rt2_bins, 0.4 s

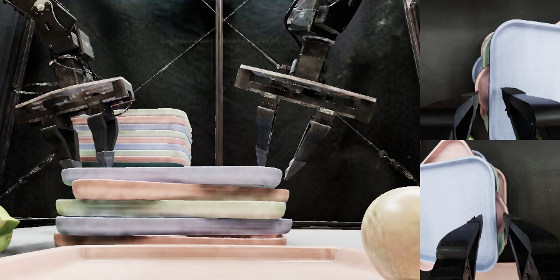R 22 -62 89, 45 26 -86, -14 -93 -35, 24. L 50 175 88, 17 -29 -94, -11 -96 27, 24. Camera -310 15 36, 97 1 26, 0 -100 1

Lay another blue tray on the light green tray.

0 128 130 120 126 128 129 171 127 126 120 128 128 128 171
